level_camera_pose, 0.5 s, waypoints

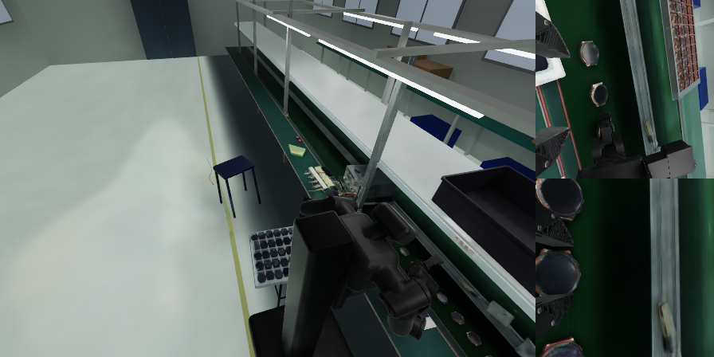R 912 1335 730, 63 75 18, 26 1 -97, 56. L 716 1201 833, 82 58 0, -1 0 -100, 79. Camera 1350, 0 63 78, 100 0 0
R728834433563575518526501403056 L679800458582558500499500400079

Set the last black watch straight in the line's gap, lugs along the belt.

R729834432564575517526500403071 L679800458582558500499500400080
